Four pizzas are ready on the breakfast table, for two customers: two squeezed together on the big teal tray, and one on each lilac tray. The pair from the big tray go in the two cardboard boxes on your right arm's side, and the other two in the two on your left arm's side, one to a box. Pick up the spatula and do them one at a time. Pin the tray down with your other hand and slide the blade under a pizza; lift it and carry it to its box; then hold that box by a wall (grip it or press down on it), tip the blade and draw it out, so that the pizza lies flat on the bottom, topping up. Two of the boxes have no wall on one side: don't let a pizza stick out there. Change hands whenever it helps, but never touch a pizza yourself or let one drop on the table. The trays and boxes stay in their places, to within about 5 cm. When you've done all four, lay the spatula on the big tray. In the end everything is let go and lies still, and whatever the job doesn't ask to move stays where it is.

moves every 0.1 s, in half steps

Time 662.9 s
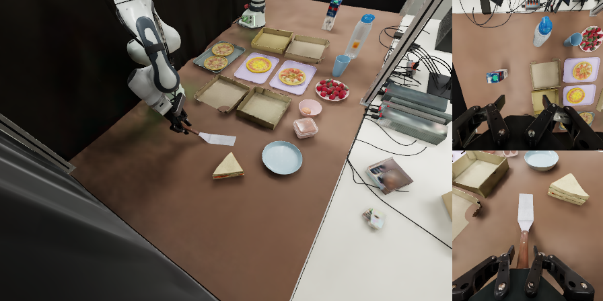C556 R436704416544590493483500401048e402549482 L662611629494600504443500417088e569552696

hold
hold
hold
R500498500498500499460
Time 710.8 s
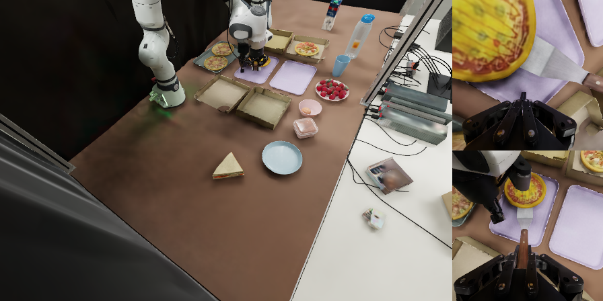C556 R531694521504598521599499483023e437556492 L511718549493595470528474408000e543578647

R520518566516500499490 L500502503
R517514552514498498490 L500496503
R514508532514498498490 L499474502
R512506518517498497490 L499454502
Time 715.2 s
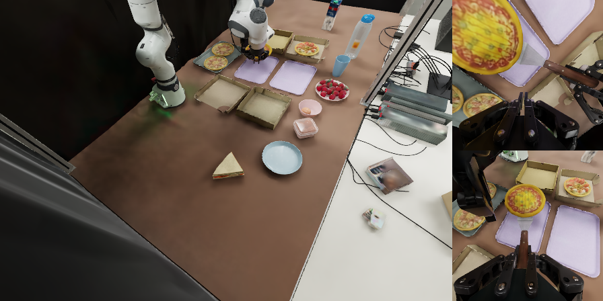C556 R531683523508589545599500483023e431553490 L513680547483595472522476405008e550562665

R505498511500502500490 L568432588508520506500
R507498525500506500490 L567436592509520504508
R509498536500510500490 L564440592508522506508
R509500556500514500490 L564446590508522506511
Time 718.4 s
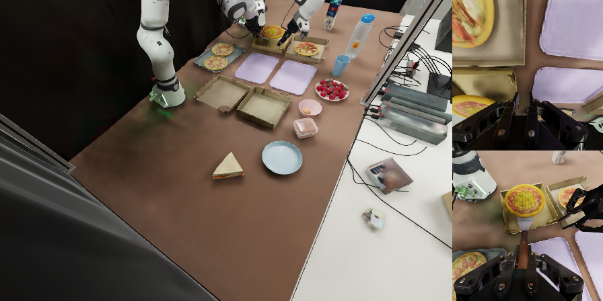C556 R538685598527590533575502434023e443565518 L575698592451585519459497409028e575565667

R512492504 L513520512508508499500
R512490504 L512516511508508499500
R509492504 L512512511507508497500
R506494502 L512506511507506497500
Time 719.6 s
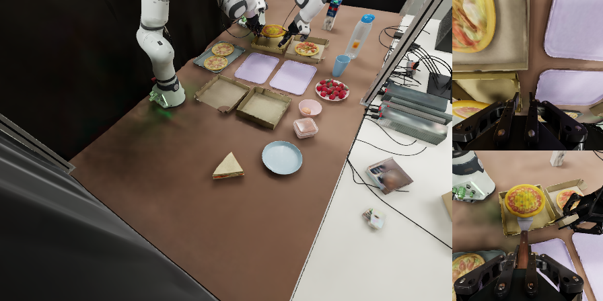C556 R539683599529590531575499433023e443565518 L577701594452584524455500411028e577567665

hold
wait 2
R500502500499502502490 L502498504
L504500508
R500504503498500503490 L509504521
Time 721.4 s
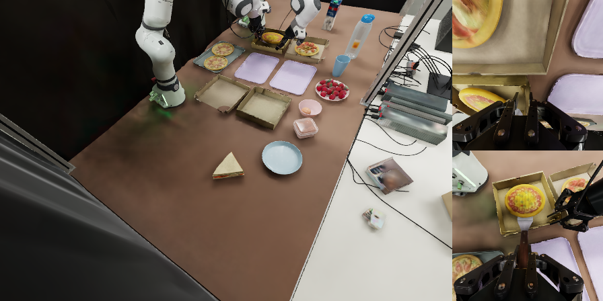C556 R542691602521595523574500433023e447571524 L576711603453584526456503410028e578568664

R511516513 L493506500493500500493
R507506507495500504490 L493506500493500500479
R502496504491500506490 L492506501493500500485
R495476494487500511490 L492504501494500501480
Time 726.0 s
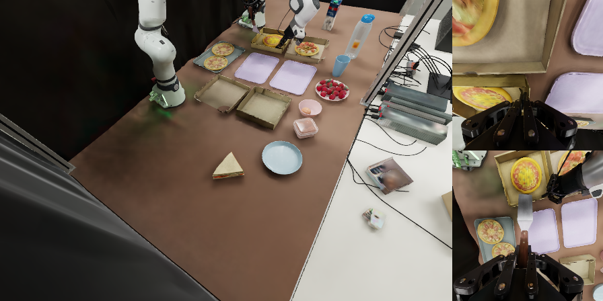C556 R528651586494600492575499433023e438562518 L575711603453585523456500410003e578568665

R501502491500492500490 L503502500500500500505
R495502477501480498490 L503500500500500500515
R488504465501472498490 L502502501500502500505
R480504449501460498490 L502490501500500500515
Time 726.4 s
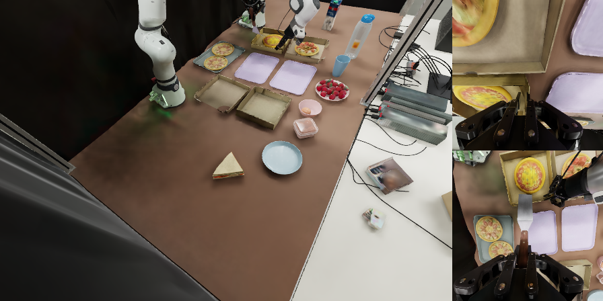C556 R528653585495600493581500441023e438561517 L575711603453585523456500410018e577567665

R472500436502452497490 L500480503500500500506
R469494429501448496490 L499456502
R466492427501446496490 L499434502
R466494427501444496490 L488420499497500498500
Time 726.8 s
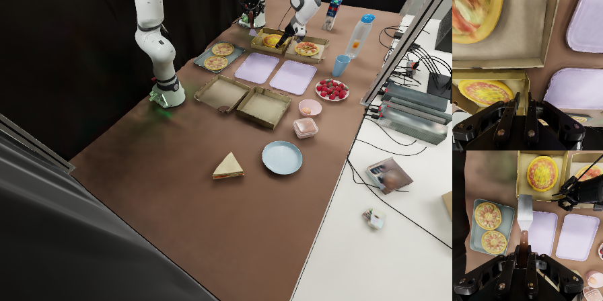C556 R526654577496600495593502464023e434558512 L575706603452585524456501410023e576565668

R469496426499442494490 L477414498493498495500
R471498427499442494490 L452424498489496492494
R472498429499442494490 L428436501487494491494
R474498430499444494490 L409454504484492488490
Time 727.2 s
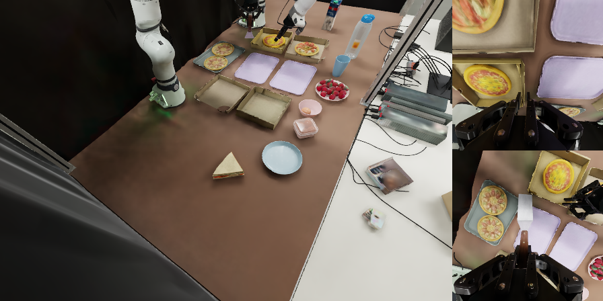C556 R524654569498600496600502493023e429554506 L569694601454587521457499410017e569559675

R476496431499444494490 L402468504479490485495
R476496434499444494490 L400482505478490482492
R476496437499442494490 L401488511477490481500
R477500439499442494490 L405494513477490481493
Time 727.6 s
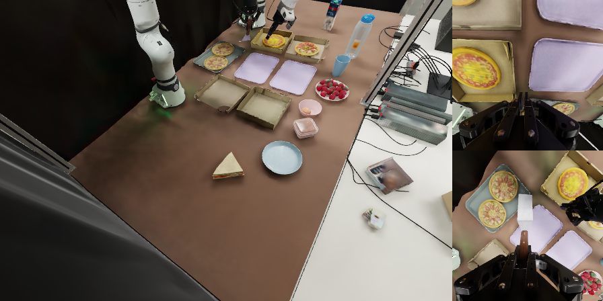C556 R522655561499600498598501521023e425552501 L554690600460591511459493409008e559554683

R476504444499444494490 L408498515477490481500
R475520453499450494490 L410502519477490481494
R472534463500456497490 L412506521477492481500
R473550476500468497490 L414510524476492483500
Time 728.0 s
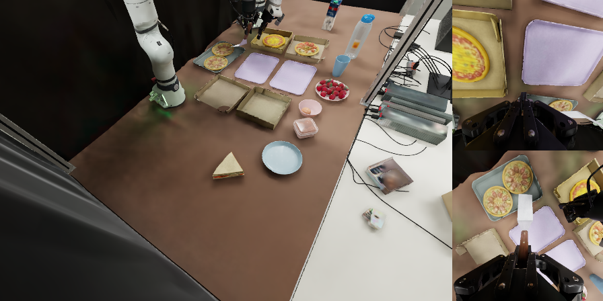C556 R520659556501600499589500545023e422551499 L539690601467594501462487408002e551551690

R474562489498478499490 L415512526476492483500
R478554497498488499490 L417516530477492481500
R483544500498492499490 L421518532477492481500
R489526502 L424522534477492481498
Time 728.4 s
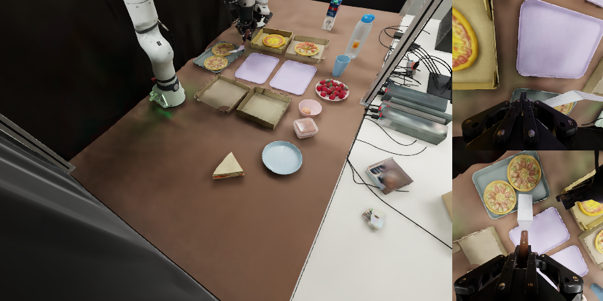C556 R517666555501600500586499551023e422551499 L524693604474596491463481409002e544550695

R494514501 L426524535476494483498
R497506500 L436530535476494483498
L446532531477496484498
L461532524483496486498
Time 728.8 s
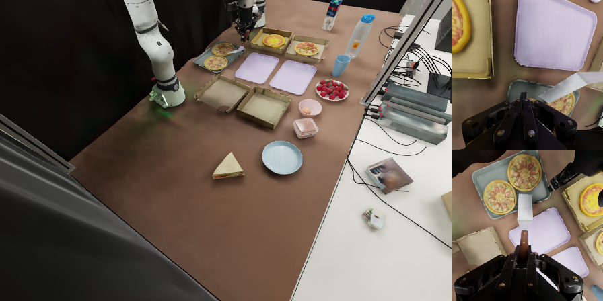C556 R517667555501600500586499551023e422551499 L514696608481596481463475410002e541551697

L473538517487496491498
R500504497 L481542509490498493498
R501502496 L485544504492500494498
R502502497 L485542504492500497498
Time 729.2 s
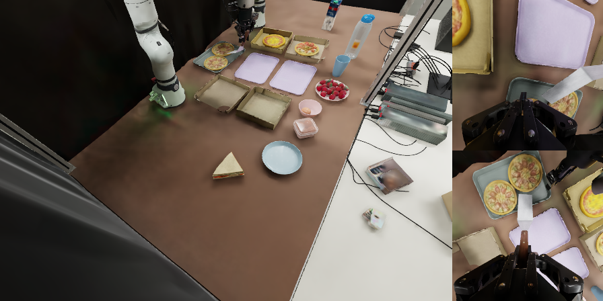C556 R516667555501600500586499552023e422551499 L510701610487596475463472411002e540551692

R502500497 L485538504
L488534503
L490530503495500497498
L492528501495500497498
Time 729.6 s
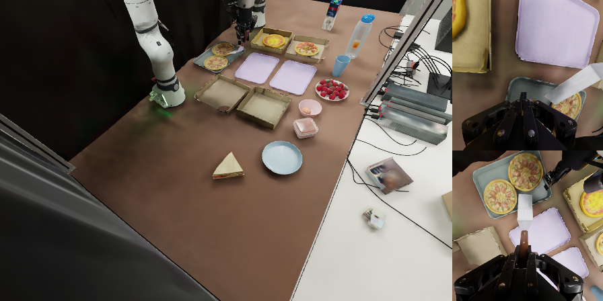C556 R517667555501600499585499552023e422551499 L509705611487596474464471411002e541553687

L496526499495500497498
L497522498
L502518494
L504514491
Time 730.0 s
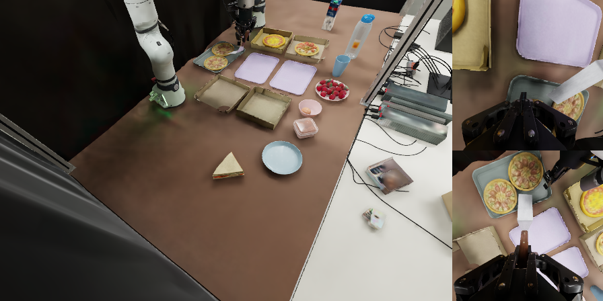C556 R517667555502600499585499552023e422551499 L508706612488596474463471412002e539553685

L504510491
L501508491
L500508493
L501508496
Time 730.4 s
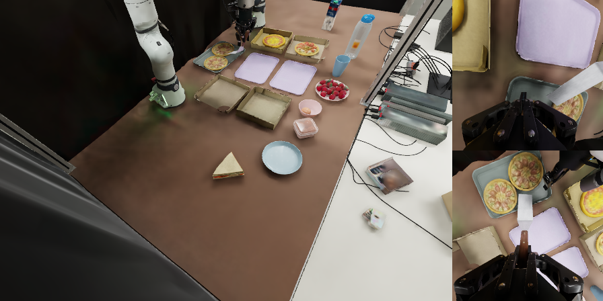C556 R517667555502600499585499552023e422551499 L509707611488595472464470412002e538554684

L500506497
hold
hold
hold
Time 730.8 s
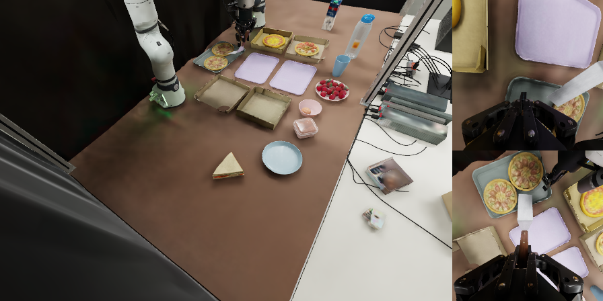C556 R517667555502600499585499552023e422551499 L509708611488595472463470412002e538555682

L502496501
L502496501
L502496501
L502496501
L502496501
L502496501
L502496501
R500502500 L502502501
R502504501 L501506498
R500512503 L502518494
R500518503 L503532490
R499526502 L503546490
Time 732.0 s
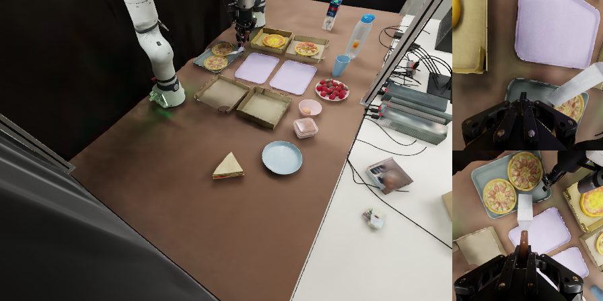C556 R517668555502600499585499552023e423551500 L509709610489595472464469412002e538555681

R497530500502500501490 L499556487
R497534500 L495554489
R494534501 L491548491
R494534501503500502490 L489540492
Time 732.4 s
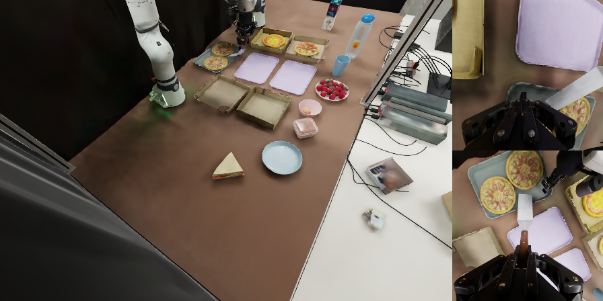C556 R517672556502600499585499552023e424552501 L510714609490595472464470412002e537558674

R493534503 L489532495
R492534504505500503490 L488526496
R490534507505500503490 L490522497
R485532514505500503490 L490520497
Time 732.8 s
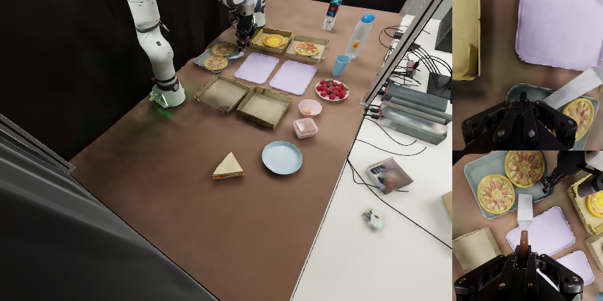C556 R517677556502600499585499552023e427553502 L510717609490595472464470412002e537560670

R482530519508500503490 L490518497
R483522517508502503490 L490516497
R480520518505502503490 L488514499
R478518517505502503490 L490512500
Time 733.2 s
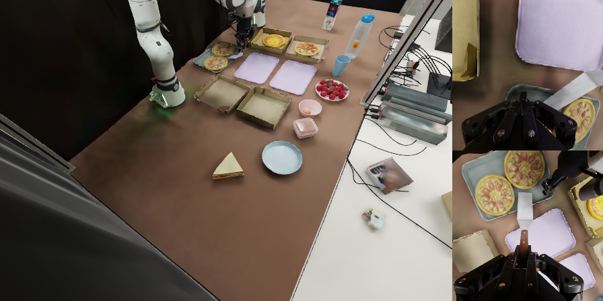C556 R516680558502600500585499553023e428553503 L510718609490595472464470412002e536561669

R479518519505502503490 L490512500
R480516518505502503490 L493512500
R480516518505502503490 L494510498
R479516519505502503490 L496508502
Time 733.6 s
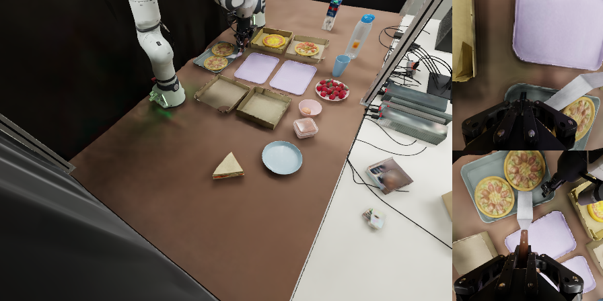C556 R515681560502600500585499553023e428553504 L509718608489595471462469413002e537561668

R478514517505502503490 L496508502
R480514515505504503490 L497508505
R482512512504504505490 L497508505
R484510508504502505490 L497508505
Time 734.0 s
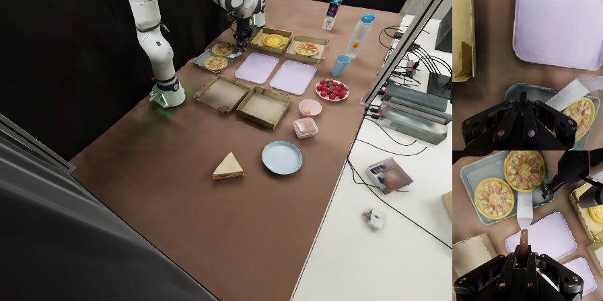C556 R514681561502600500585499553023e428554504 L509718608488595471463469413002e537561668

R486508510 L497508505
R487508508 L497508505
R487508508 L497508505
R488506506 L497508505
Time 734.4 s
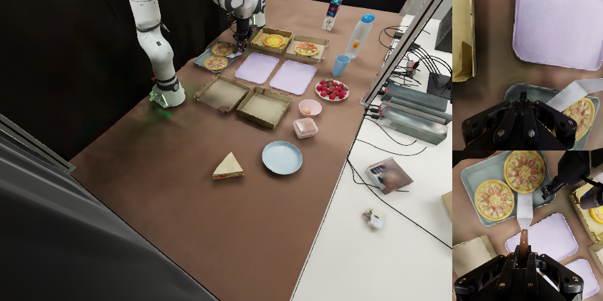C556 R513682562500600501586499552023e428554504 L509718608488595471463469412002e537561668

R492502504 L497508505
R494500501 L497508505
L497508505
L497508505
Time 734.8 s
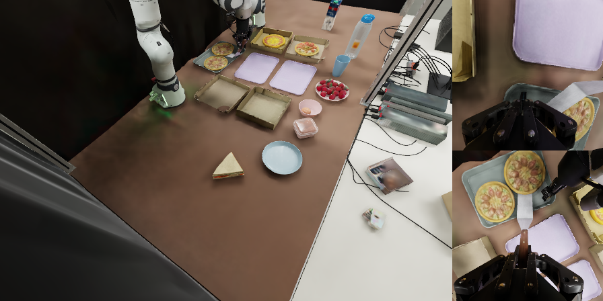C556 R513683563500600502586500552023e428554505 L509718608488595471463469412002e537561668

L497508505
L497508505
L497508505
L497508505
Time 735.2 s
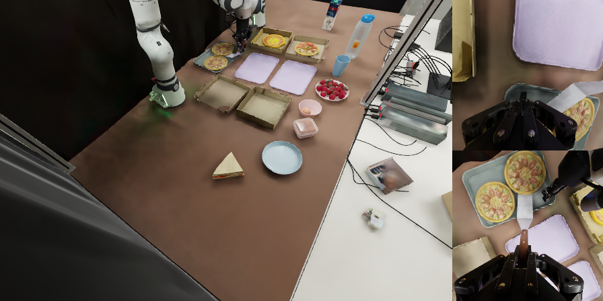C556 R512683563499600502585500552023e428554505 L509718608488595471463469412002e537561668

L497508505
L497508505
L497508505
R498504499503500500490 L497508505
R496508502504500501490 L497508505
R492520511511502505490 L497508505
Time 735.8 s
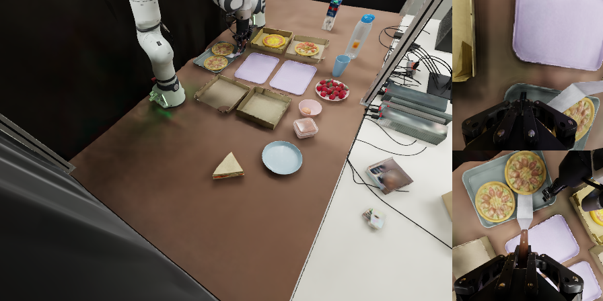C556 R512683562499600503585499552023e428554505 L509718608488595471463469412002e537561668

R487530518516502509490 L497508505
R486542530521502512490 L497508505
R487550535522500513490 L497508505
R487552545521500512490 L497508505
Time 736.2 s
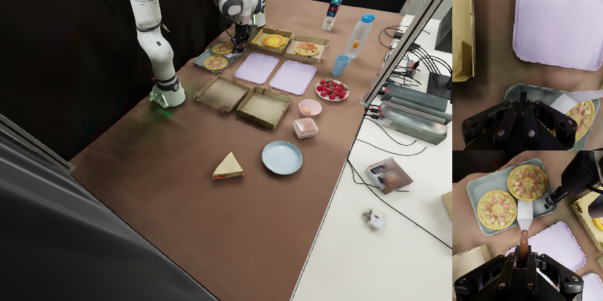C556 R508688566492599514585499552023e430555506 L509718608488595471463469412002e537561668

R486548554519502511490 L497508505
R480540562517502510490 L497508505
R478532565515502510490 L497508505
R481524560511502508490 L497506505
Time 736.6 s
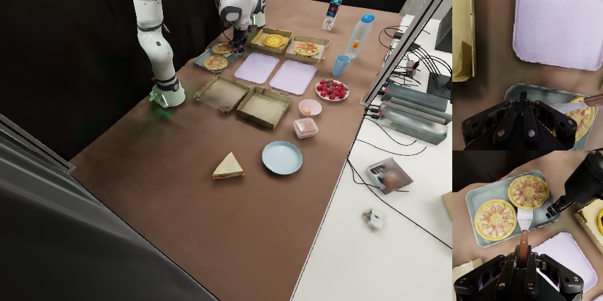C556 R503694573487597522585500552023e434557508 L509718608488595471463469412002e537561668

R489516553508502506490 L497506505
R501510540509502504490 L497492505
R509506529509502504490 L498478503
R518504516513502506490 L500450503
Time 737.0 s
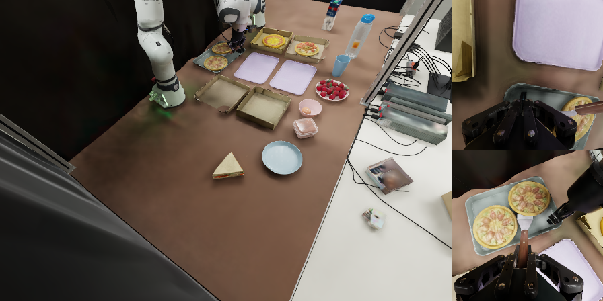C556 R500696577485596525585500552023e435557509 L509718608488595472463469412002e537561669

R523504506514502508490 L502422504
R527498500517502510490 L510394503
R527494497520502514490 L518372503
R526472499520500514490 L523360506
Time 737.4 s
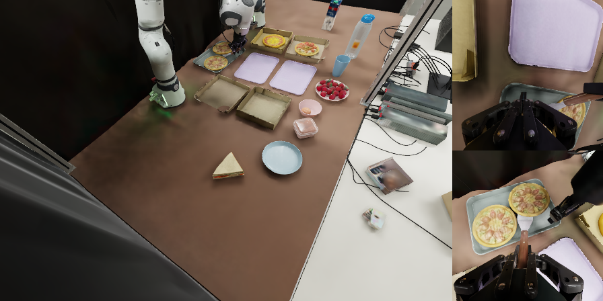C556 R502697574482593532586499552023e437558508 L510709605488595473463470412002e539556678

R526454501518500513490 L524358515
R524434505515500510490 L534368522
R520416507513500509490 L543380523
R514416508510502507490 L536402526
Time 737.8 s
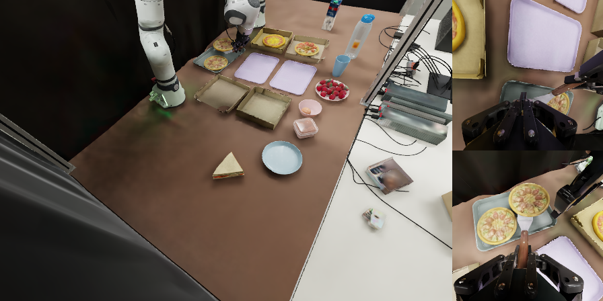C556 R505692572478590537585500552023e437557506 L512694604488595473463470412002e544551695

R510418507509502504490 L529420525
R505438506507502505490 L521446525
R503456507505502503490 L515464523
R501470506 L512476521
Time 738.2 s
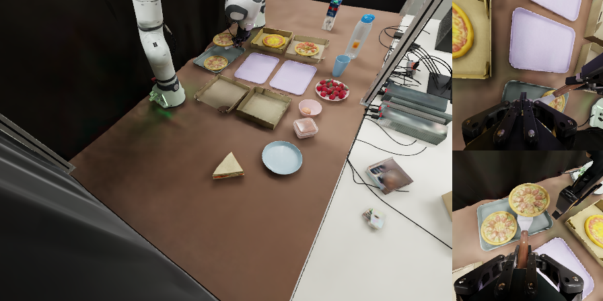C556 R506685572478589539585499552023e434556504 L514688605488595472463470412002e546549704

R503478507 L510480520
R501478506 L510480520
R501478506 L510478517
R503480507 L510476514
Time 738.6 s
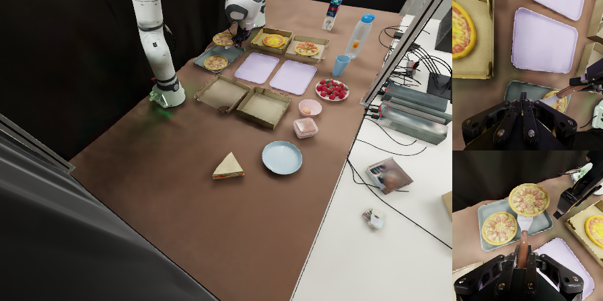C556 R506684572477589539585499552023e434556503 L515688606489596474463471412002e546549705

R503482507 L506476509
R503488507 L501478506
R500496503 L496484502
R500500503 L494492501
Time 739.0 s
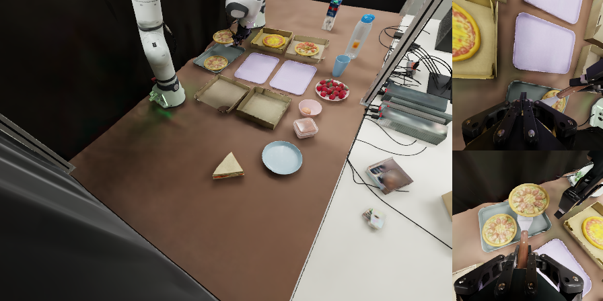C556 R506682573477589540586499552023e434555503 L516685607489595472463470412002e547549710

L494500498
L495504497
L496506495
L498506496
L498506496
L498506496
L498506496
L498506496
L498506496
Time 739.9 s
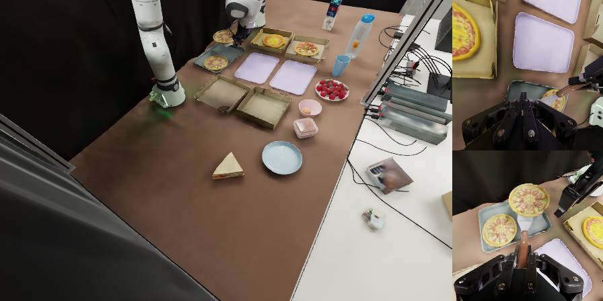C556 R506682573477589540586499551023e433555503 L515685608488595472463470412002e547549711

L498506496
L497504493
L497500493
L497498493
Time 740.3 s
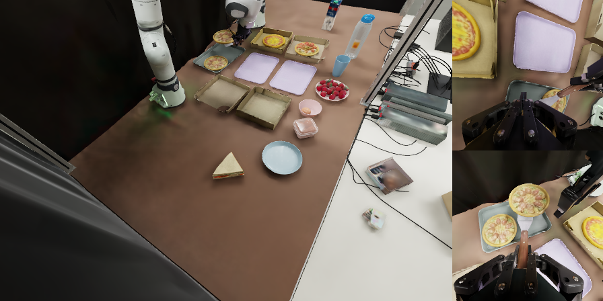C556 R506682573477589540586499551023e433555503 L515685608488596473463470412002e547549710

L497498493
L498498496
L500500497
hold
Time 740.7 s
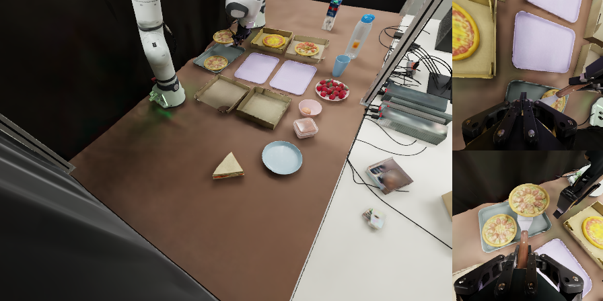C556 R506682573477589540586499551023e433555503 L515685607488595473463470412002e547549709

hold
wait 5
R503500495
R504500491
R509500477
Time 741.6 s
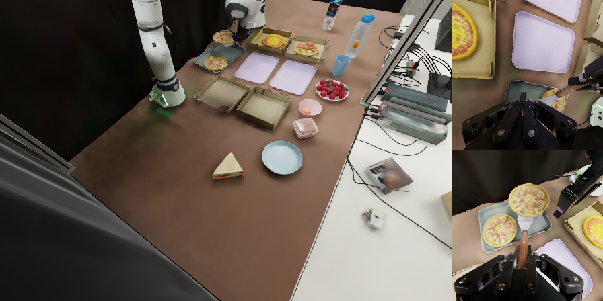C556 R506682573476589540586500551023e434555503 L515685607488595472463470412002e547549709

R512500462
R519500442
R522500425
R522500407
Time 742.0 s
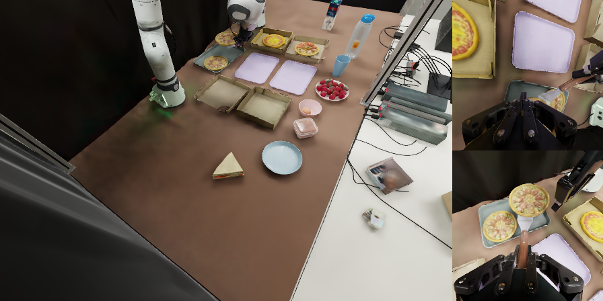C556 R510683566477588541587500549023e434555501 L515685607488595472463470412002e547549709

R523498399500498500490
R521498395
R519496394
R518496395
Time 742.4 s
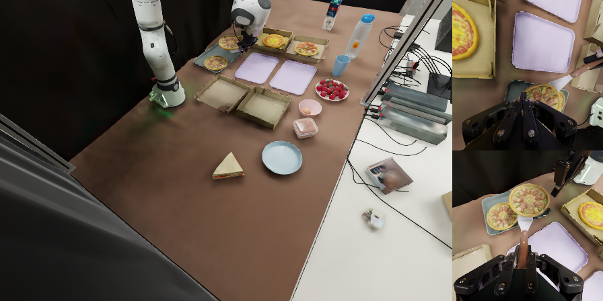C556 R515683552478588542588500548023e436555498 L515685607488595472463470412002e547549709

R517494397498496499490
R518492400
R518490400
R520490399498496499490
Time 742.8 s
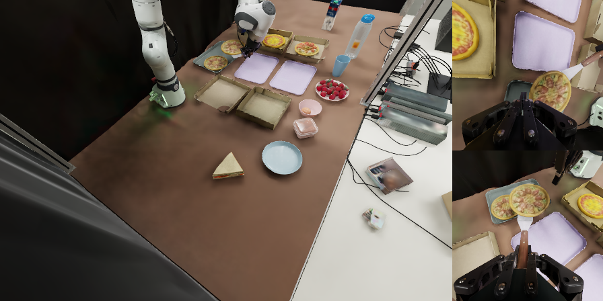C556 R519683538478588541588500547023e436555495 L515685607488595472463470412002e547549709

R520492399
R522494400
R522496400500496500490
R525498400 L501492496498504499498
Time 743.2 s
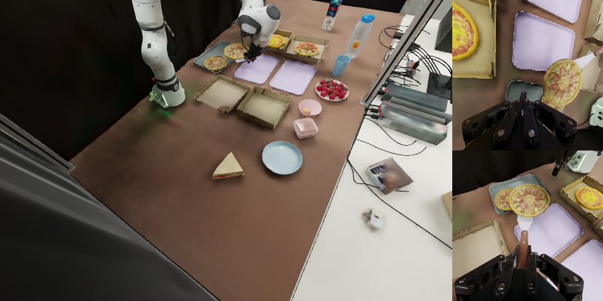C556 R523682524480589542589499546023e437556492 L515685607488595472463470412002e547549709

R525500400 L500486493498506499498
R525502400499496502490 L502468480501514496498
R525502400 L503450468502520494498
R525502400 L506428453503528492514
